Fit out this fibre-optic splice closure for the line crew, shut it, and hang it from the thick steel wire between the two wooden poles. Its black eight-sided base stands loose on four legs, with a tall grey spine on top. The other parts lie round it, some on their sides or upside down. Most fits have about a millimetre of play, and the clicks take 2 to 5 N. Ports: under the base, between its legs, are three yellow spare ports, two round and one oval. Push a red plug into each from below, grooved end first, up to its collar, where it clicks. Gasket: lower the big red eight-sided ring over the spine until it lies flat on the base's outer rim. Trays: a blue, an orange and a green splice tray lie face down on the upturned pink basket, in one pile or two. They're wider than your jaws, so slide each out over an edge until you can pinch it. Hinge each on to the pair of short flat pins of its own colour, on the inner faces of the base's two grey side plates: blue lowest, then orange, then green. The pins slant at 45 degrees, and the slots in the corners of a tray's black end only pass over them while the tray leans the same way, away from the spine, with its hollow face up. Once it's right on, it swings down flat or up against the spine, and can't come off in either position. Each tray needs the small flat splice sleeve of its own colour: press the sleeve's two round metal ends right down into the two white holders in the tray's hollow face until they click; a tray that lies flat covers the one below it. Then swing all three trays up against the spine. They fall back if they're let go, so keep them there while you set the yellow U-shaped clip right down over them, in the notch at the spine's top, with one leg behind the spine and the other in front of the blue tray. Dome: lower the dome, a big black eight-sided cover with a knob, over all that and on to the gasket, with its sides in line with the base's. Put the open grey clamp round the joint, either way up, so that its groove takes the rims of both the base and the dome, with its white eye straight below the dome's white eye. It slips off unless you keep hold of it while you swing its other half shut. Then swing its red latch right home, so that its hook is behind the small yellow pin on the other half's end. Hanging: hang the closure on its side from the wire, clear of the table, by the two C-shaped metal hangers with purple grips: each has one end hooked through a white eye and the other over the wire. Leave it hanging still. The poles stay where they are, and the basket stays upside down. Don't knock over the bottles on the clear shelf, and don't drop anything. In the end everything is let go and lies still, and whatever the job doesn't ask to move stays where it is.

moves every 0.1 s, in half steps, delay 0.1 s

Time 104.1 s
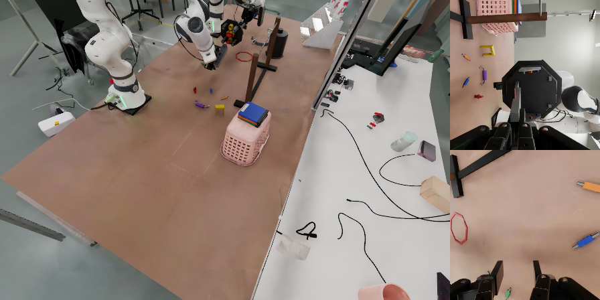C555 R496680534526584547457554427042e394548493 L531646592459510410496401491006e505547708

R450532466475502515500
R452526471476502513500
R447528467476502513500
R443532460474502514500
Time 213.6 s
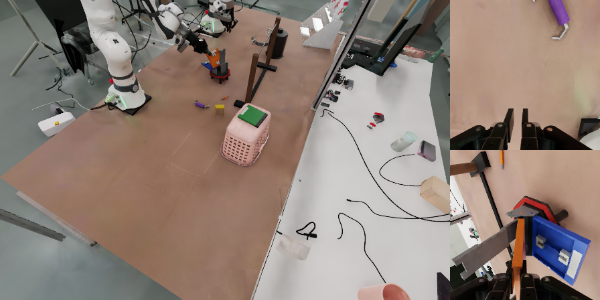C555 R486680563578561490449572547012e394550505 L516677640512596524410500544014e484546720

R509510495
R505506498
hold
hold
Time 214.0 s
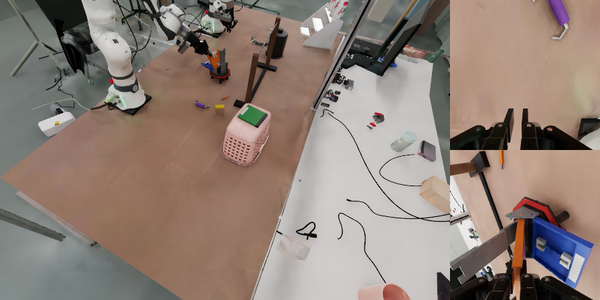C555 R487681562578561490449572547012e395551506 L516677640512596524410500544014e484546720

hold
R496510503491500491490
R492516507483500483490
R489522510480502477490
R490520511482502478490
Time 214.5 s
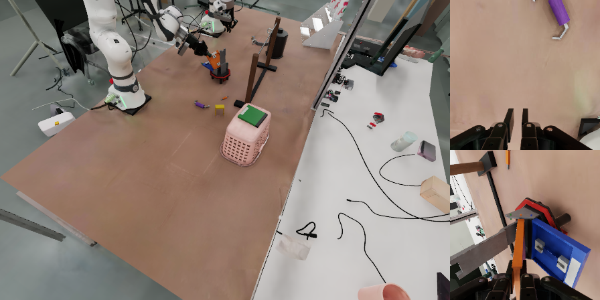C555 R486683563583554486455580541012e397553510 L516677640512596524410500544014e484546720

R494518508482500481490
R492518507482500481490
R492520507482500478490
R494520508482502478490
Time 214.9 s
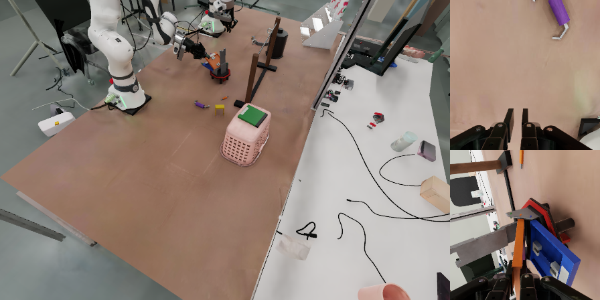C555 R485687565590539480467590529012e401558520 L516677640512596524410500544014e484546720

R497512507491502487490
R498510504492502489490
R497510501489500490490
R496514503486500487490
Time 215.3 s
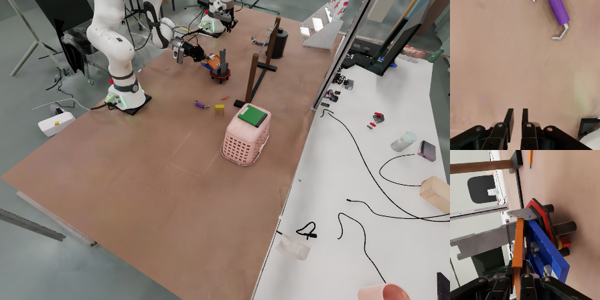C555 R484689565593528476477595521012e404564528 L516677640512596524410500544014e484546720

R497514505489500486490
R499510502488502488490
R497512501489502486490
R496508503492500489490
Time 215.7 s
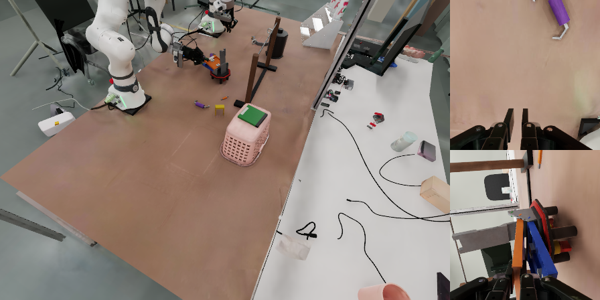C555 R483692566595517475486598513012e406570535 L516677640512596524410500544014e484546720

R499502502497500496514
R500498500499502502506
R501498498499502502506
hold
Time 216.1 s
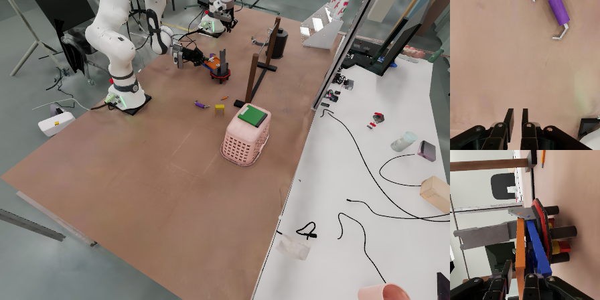C555 R483693567596513474489599510019e406573538 L516677640512596524410500544014e484546720

hold
hold
hold
hold
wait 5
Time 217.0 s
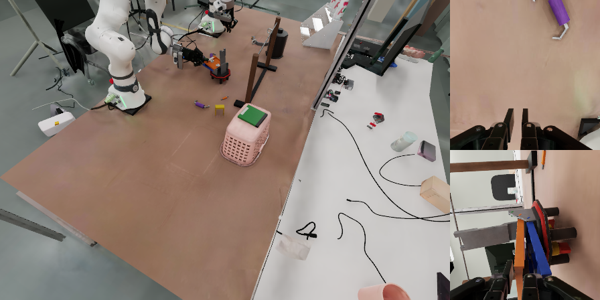C555 R483693566596513474489599510018e406573538 L516677640512596524410500544014e484546720

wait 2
R475496506
R452494513
R435484512504504500500
R440480501506510501500
R473472478514520504512
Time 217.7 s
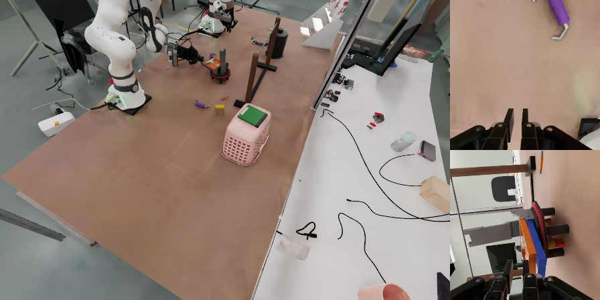C555 R473691568595514472489599512018e403572538 L516677640512596524410500544014e484546720

R495466464520528505512
R507464457522534506510
R503468460521532507500
R497470463522532506500
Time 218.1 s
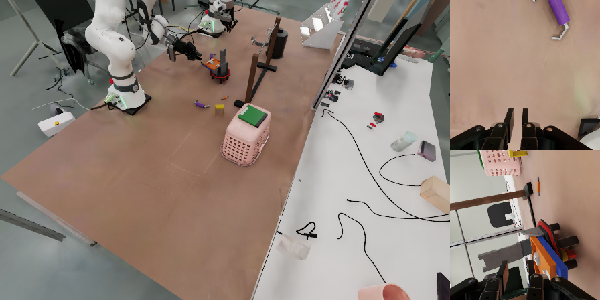C555 R472684561587522455490596527030e400565532 L516677640512596524410500544014e484546720

R500468462522532504500
R503470461522532504500
R502474463522532504500
R502474463521532503500
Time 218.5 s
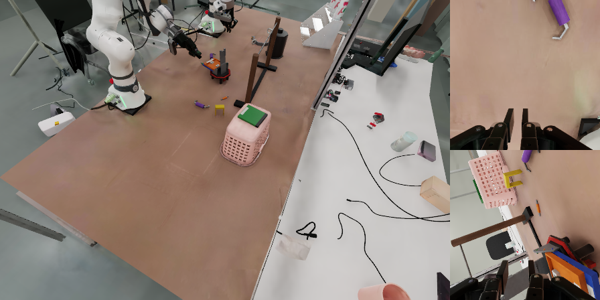C555 R472677553573532440497590544030e399560525 L516677640512596524410500544014e484546720

R504474464522532501500
R505478465522532499500
R507480466522532499500
R506480468521532499500
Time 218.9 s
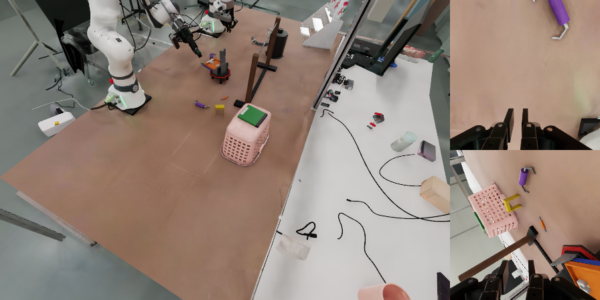C555 R472672547560541431507583556030e398556519 L516677640512596524410500544014e484546720

R505482469521532499500
R506484468521532497500
R508486468521532497500
R510488469520532496500
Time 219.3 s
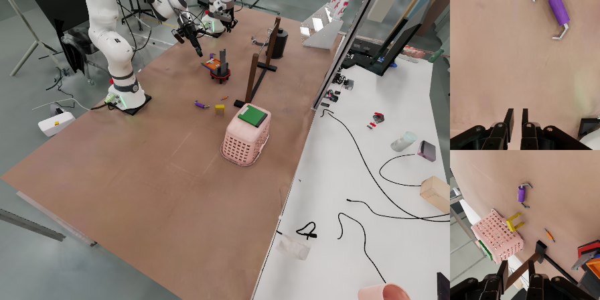C555 R473667539541553426525572565030e397554513 L516677640512596524410500544014e484546720

R511492472520534494500
R512494475520534494500
R513496473519532493500
R513498473519532493500
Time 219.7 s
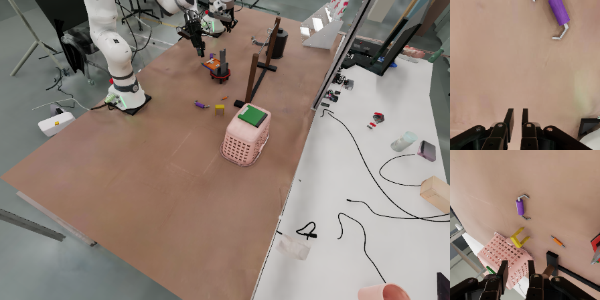C555 R475665533525562426545561566030e397552509 L516677640512596524410500544014e484546720

R512502475519534493500
R515502476519534491500
R517504477518534491500
R515510476518532491500
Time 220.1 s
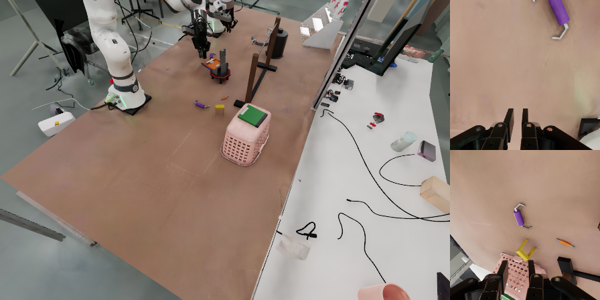C555 R478665528510571430564549560030e398552506 L516677640512596524410500544014e484546720

R517510477517534492500
R519512478516534490500
R520514481516534490500
R520520481516532490500
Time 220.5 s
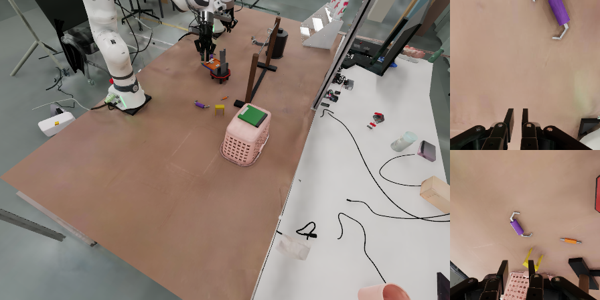C555 R481667524499579439580537547030e400552503 L516677640512596524410500544014e484546720

R523520480516534490500
R525520481514534489500
R524524482514534489500
R523528484514534489500
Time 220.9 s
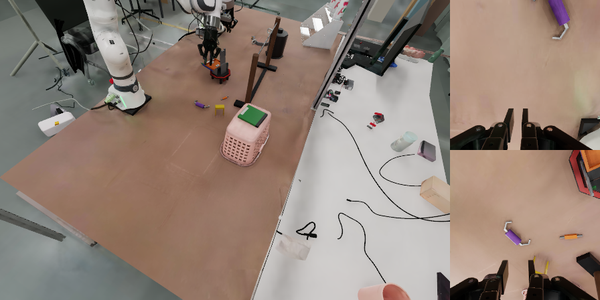C555 R485671520491586449592526528030e402552501 L516677640512596524410500544014e484546720

R525528483514534489500
R528530482514534489500
R527532484512534488500
R527534484512536488500
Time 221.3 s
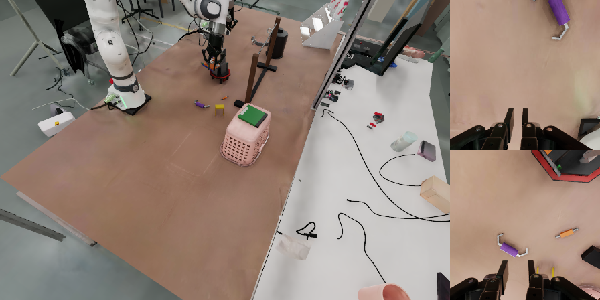C555 R490676516487591461598517506030e405553500 L516677640512596524410500544014e484546720

R526534486512536488500
R527534484512534488500
R528534482512534488500
R527536484512534488500
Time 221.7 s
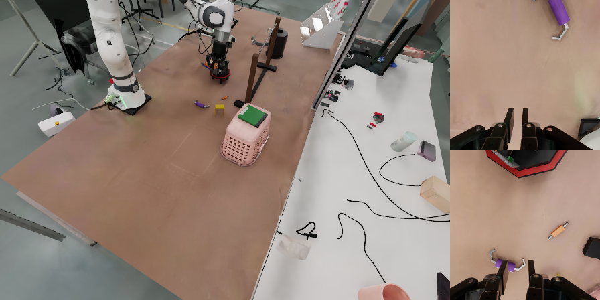C555 R496683513486595473598509481030e409554499 L516677640512596524410500544014e484546720

R527538484512534488500
R526540486510536489500
R528540487510536489500
R530540488510534487500
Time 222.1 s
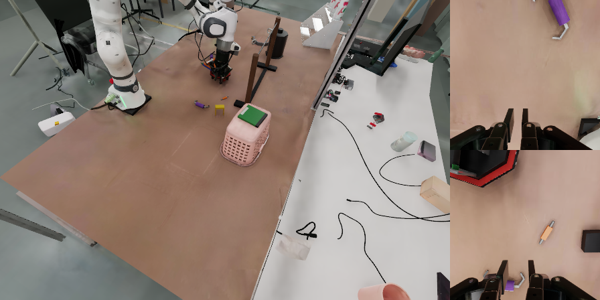C555 R501690511488598484590504456030e413556498 L516677640512596524410500544014e484546720

R531540486510534487500
R527538484510532489500
R523532489509528491500
R519524491506522492500
